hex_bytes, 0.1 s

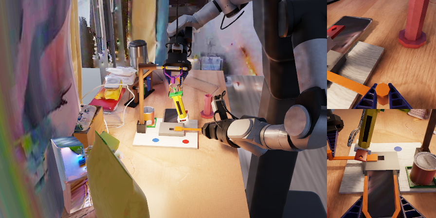R 46 631 1287, -7 38 -92, -100 0 7, 41. L 167 717 1095, -30 37 88, 95 0 33, 15. Camera 759, 0 51 86, 100 0 0

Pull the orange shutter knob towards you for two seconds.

800800800800800800A12800800800800800800FFF
